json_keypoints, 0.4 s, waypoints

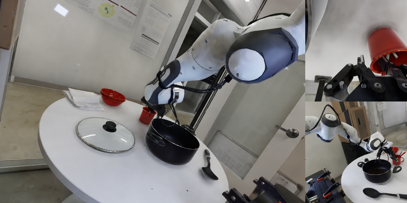R 783 -176 68, 30 -40 -87, 88 47 9, 39. Camera 142 458 369, 72 -65 -24, -53 -75 40
{"arm": {"points": [746.8, -128.4, 172.1, 756.9, -189.7, 65.4, 808.5, -162.0, 70.5]}}

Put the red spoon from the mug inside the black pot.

{"arm": {"points": [734.1, -116.7, 232.6, 745.9, -176.3, 125.1, 797.1, -148.7, 131.3]}}
